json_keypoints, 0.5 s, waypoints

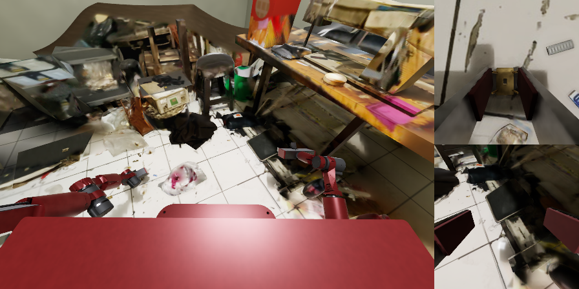R 627 -427 321, 73 0 -69, 0 -100 0, 92. L 573 575 17, 33 20 -92, 56 -83 2, 30. Base. Camera 96 -1 1050, 61 0 -79, 1 -100 1
{"right": {"points": [539.8, -426.5, 403.1, 627.1, -371.0, 320.4, 626.9, -482.9, 320.9]}, "left": {"points": [533.2, 550.6, 127.9, 586.8, 554.6, 17.8, 558.8, 595.8, 16.9]}, "base": [0.0, 0.0, 0.000]}

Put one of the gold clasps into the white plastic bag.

{"right": {"points": [539.7, -426.7, 402.9, 627.0, -371.1, 320.3, 627.1, -483.0, 320.8]}, "left": {"points": [528.1, 554.1, 191.2, 576.4, 565.1, 80.5, 556.6, 593.8, 80.2]}, "base": [0.0, 0.0, 0.002]}
